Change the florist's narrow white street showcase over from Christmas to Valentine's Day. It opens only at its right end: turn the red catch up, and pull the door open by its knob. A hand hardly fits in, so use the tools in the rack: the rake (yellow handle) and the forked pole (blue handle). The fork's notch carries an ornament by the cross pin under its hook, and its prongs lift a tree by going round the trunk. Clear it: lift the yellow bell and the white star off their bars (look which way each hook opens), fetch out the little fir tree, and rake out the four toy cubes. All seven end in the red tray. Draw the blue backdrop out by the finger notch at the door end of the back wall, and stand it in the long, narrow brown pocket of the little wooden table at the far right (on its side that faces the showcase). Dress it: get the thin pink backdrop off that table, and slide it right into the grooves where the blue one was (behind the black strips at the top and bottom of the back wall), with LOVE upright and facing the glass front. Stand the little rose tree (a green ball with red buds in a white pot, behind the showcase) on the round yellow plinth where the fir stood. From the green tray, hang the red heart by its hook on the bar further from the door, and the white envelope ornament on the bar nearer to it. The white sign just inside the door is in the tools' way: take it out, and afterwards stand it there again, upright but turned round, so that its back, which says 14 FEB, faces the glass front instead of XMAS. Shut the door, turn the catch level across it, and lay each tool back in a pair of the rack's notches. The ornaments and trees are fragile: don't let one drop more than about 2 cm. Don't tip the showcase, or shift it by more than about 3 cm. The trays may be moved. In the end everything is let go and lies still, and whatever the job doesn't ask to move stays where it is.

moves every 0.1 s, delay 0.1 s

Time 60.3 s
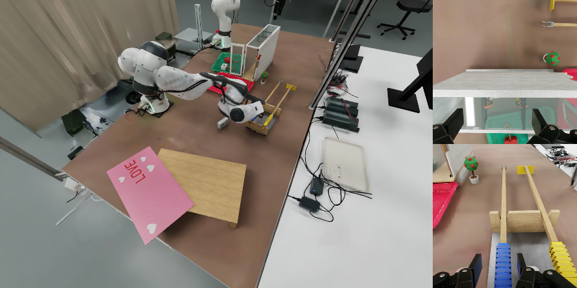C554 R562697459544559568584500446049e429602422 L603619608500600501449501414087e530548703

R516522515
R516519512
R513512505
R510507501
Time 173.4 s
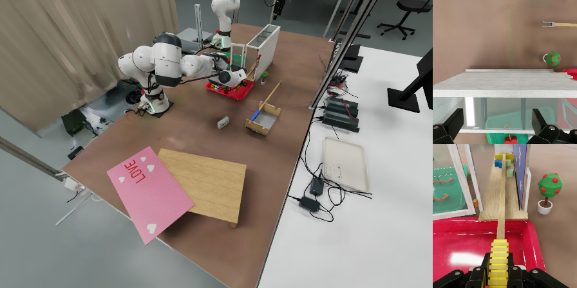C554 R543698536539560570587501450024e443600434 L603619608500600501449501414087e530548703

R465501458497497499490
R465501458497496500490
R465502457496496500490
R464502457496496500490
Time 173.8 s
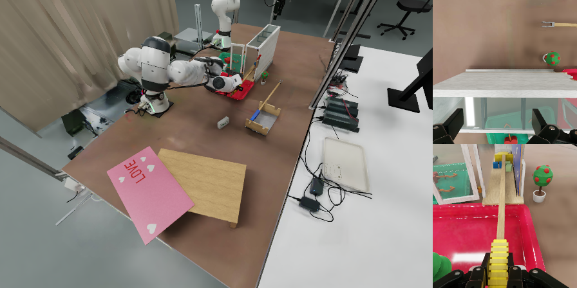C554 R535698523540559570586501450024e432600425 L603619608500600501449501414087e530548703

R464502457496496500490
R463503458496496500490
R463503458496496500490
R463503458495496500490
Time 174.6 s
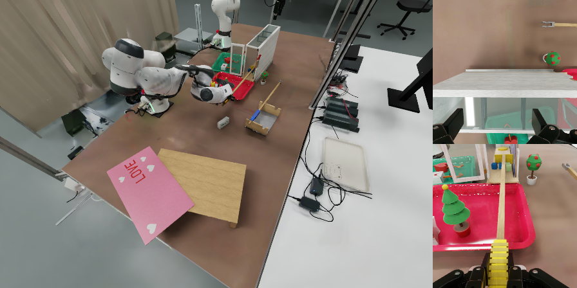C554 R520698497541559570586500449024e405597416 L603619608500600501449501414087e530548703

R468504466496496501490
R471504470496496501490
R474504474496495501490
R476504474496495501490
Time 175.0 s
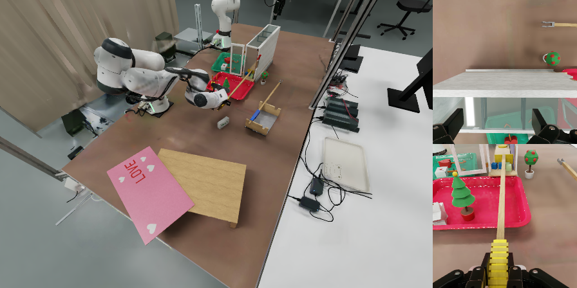C554 R513698485541559569586500449024e392595415 L603619608500600501449501414087e530548703

R478504474497495501490
R478503473497495501490
R478503472497496501490
R478503471497496501490
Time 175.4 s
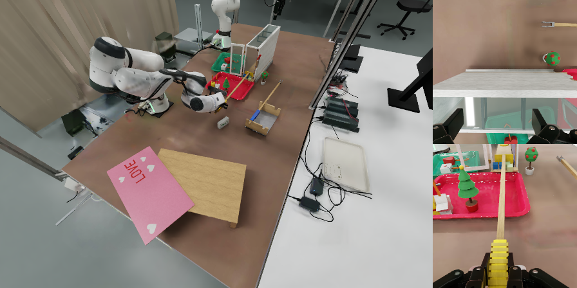C554 R508698478540559570587500450024e386594416 L603619608500600501449501414087e530548703

R478503472497496501490
R478494473497497501490
R479486474497498502490
R480481476497499502490
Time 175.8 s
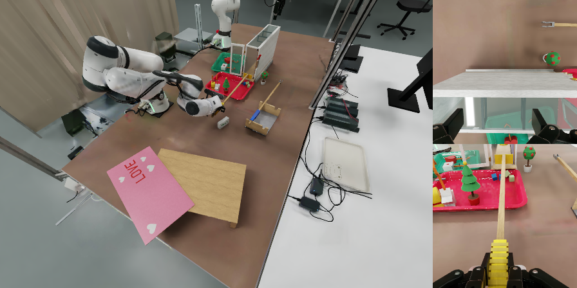C554 R504696470541559570586500449024e379593417 L603619608500600501449501414087e530548703

R481480478497499502490
R482484484498499503490
R484488490498499503490
R487493494499499503490
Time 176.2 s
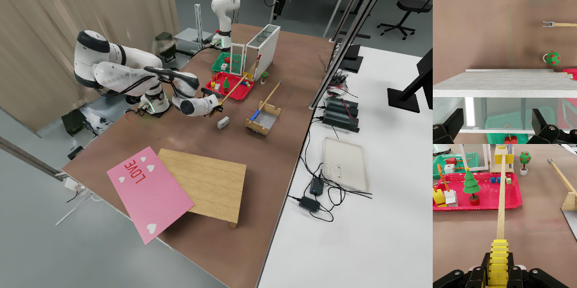C554 R501689463542560568586498449024e372590421 L603619608500600501449501414087e530548703

R489496497499499503490
R491499499499499503490
R492501501500499504490
R493502501500499504490
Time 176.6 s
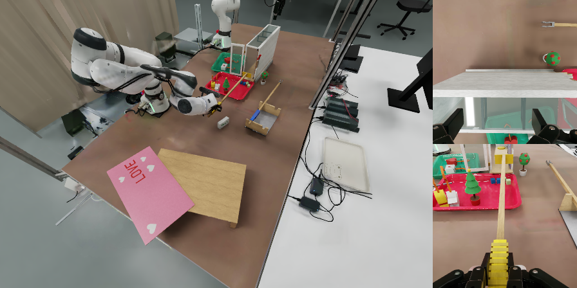C554 R500687462543560568586497448024e369589422 L603619608500600501449501414087e530548703

R493502501500499504490
R494502501500499503490
R494502501499499503490
R495502500499499503490
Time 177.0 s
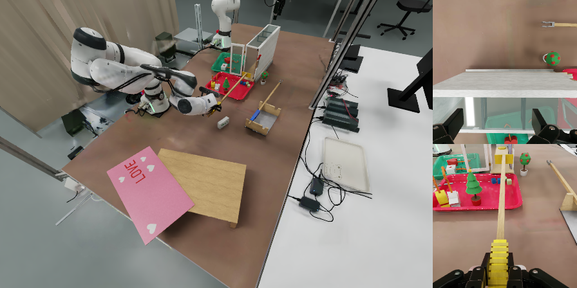C554 R499687462542560568586498449024e369588422 L603619608500600501449501414087e530548703

R496502500
R497502500
R499501500
hold
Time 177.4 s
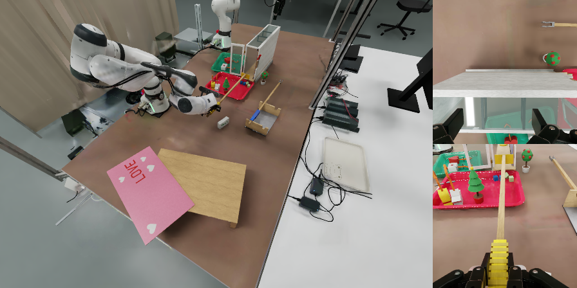C554 R498688462540562568586500449024e370586424 L603619608500600501449501414087e530548703

hold
R502500500
R502500500
R502500500
R502500500
R502500500
R502500500
R516490492
R530480484
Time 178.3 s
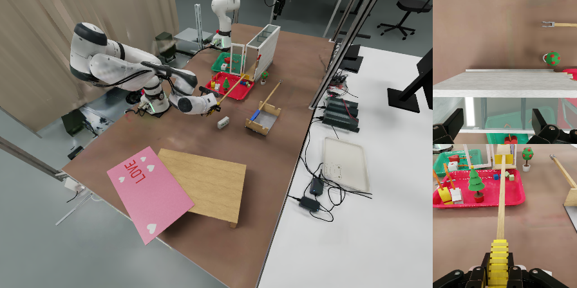C554 R498688462540562567586500449024e371585424 L603619608500600501449501414087e530548703

R550469473501500499490
R565461467
R578465466502501500490
R585472468503502501490
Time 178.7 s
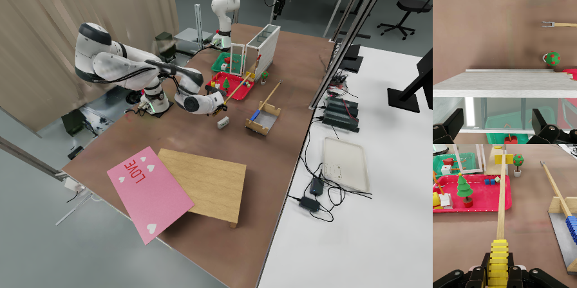C554 R510680455541562567586498450024e378586422 L603619608500600501449501414087e530548703

R589485472503502501490
R590497473504502502490
R591505474504502502490
R591509474504502502490
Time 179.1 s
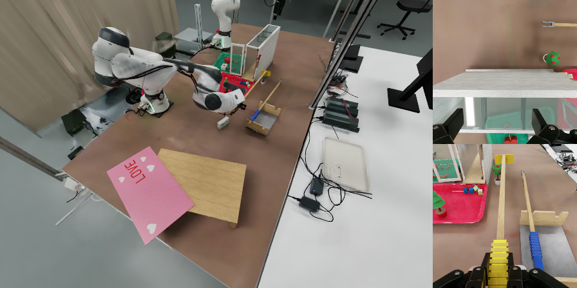C554 R535673448542562567586496450024e397589419 L603619608500600501449501414087e530548703

R591511473504502502490
R590513473503503503490
R583525479503503503490
R577537486502503503490
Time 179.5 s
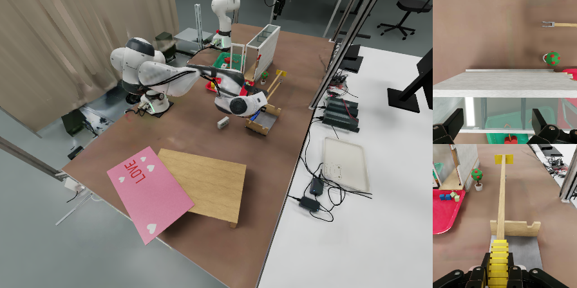C554 R561674445542560568586497449024e420599420 L603619608500600501449501414087e530548703

R559550496501502503490
R545559502501502504490
R529557503500502504490
R519550501500502504490
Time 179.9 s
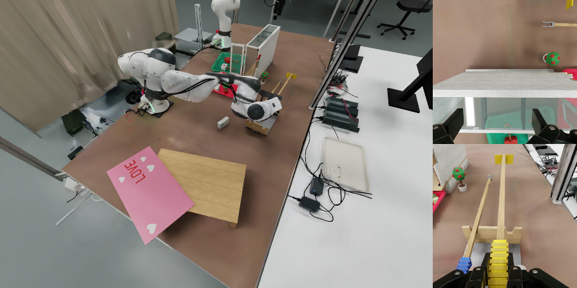C554 R579683448542559569586498449024e437611424 L603619608500600501449501414087e530548703

R512538497499502503490
R508530494498502502490
R506523492498502502490
R504521492497502502490
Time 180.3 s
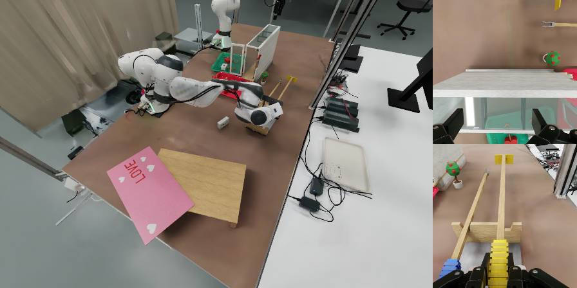C554 R583692451542558570586500449024e442618427 L603619608500600501449501414087e530548703

R503518492497502502490
R502517492496501502490
R501516491496501502490
R501515491496501502490
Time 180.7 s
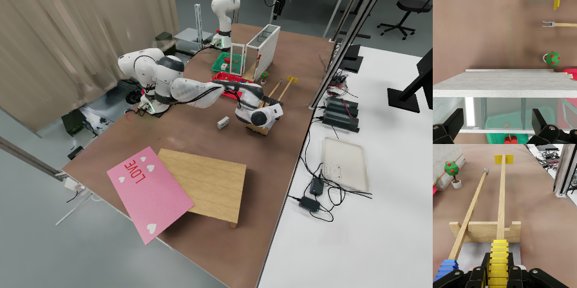C554 R583693451542558570586500448024e443619427 L603619608500600501449501414087e530548703

R500515491497501502490
R500516491497501502490
R500514493498501502490
R501509496
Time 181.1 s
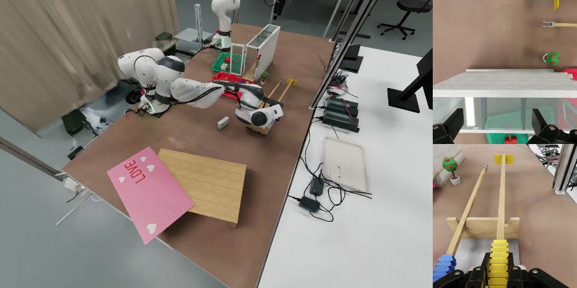C554 R583695449541560569586500448024e443620428 L603619608500600501449501414087e530548703

R501504498
hold
hold
hold
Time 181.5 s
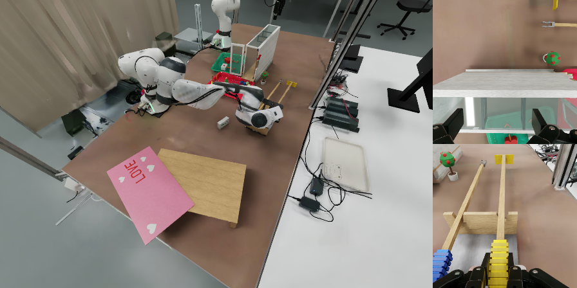C554 R584697449542561568585500448024e444621428 L603619608500600501449501414087e530548703

hold
R499499501
R499499501
R499499501
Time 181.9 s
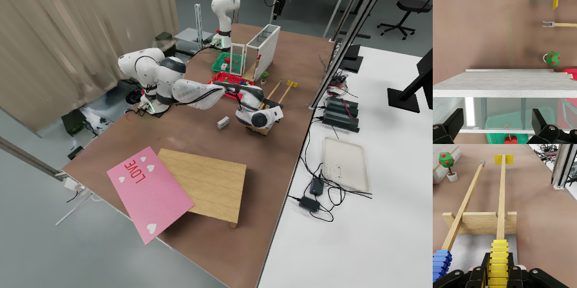C554 R584697448542561568585500448024e444621428 L603619608500600501449501414087e530548703

R499499501
R499499501
R499499501
R499506501
R499513501
R498520501500498500490
R498525501
R501521500
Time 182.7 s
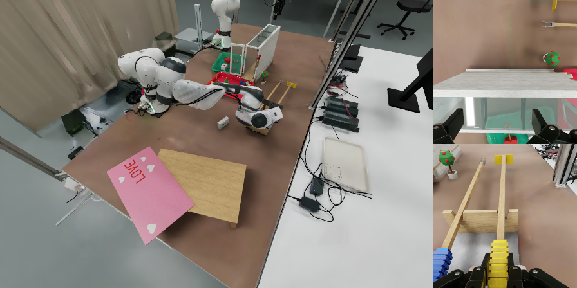C554 R583700449541561568585501448024e444622428 L603619608500600501449501414087e530548703

R504515500500500498490
R504510500
R503507500
R503506499499499497526
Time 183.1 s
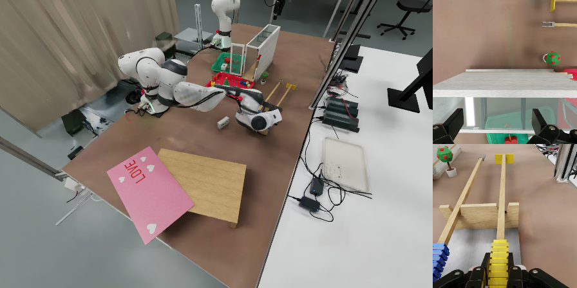C554 R583703449540561568585503447024e445624429 L603619608500600501449501414087e530548703

R503506499499499497526
R503506499499499497526
R502506499499499497518
R502506499499499498509
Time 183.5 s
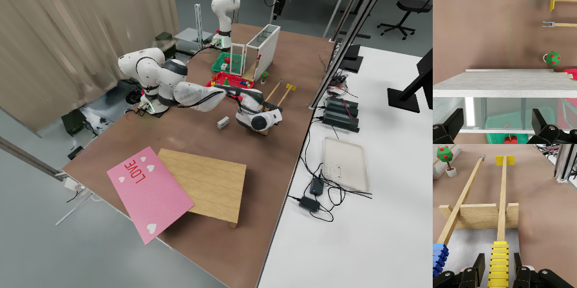C554 R583703449540561568585501448050e445624429 L603619608500600501449501414087e530548703

R502506499
R502504499
R501503499
hold
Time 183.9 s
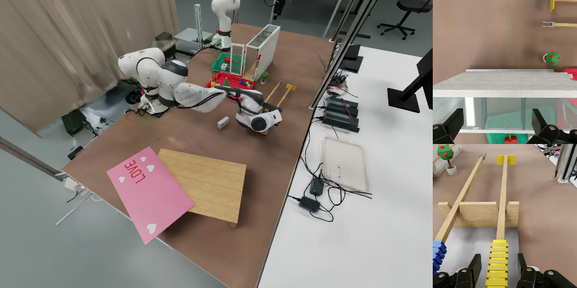C554 R584704449541561568586500449050e446625429 L603619608500600501449501414087e530548703

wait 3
R493482495502501501500
R486465491503501502500
R475456493503502501500
R464451499503502501500
